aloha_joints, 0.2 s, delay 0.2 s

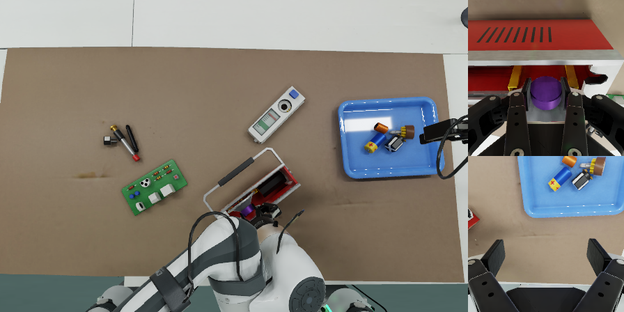R joints 2 -1 -7 -93 0 88 -5, 537 -446 336, -6 2 -100, 1 -100 -2, 87. L joints -53 9 -13 -110 25 114 70, 362 -48 142, 28 22 -94, -61 79 0, 39. Camera 440 -9 867, 11 1 -99, 1 -100 0
[-0.929, 0.157, -0.232, -1.911, 0.440, 1.984, 1.228, 0.44, 0.035, -0.021, -0.122, -1.618, 0.001, 1.543, -0.080, 1.00]

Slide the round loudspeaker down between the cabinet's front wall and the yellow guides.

[-0.931, 0.170, -0.230, -1.910, 0.457, 1.997, 1.205, 0.00, 0.035, -0.021, -0.122, -1.618, 0.001, 1.543, -0.080, 1.00]
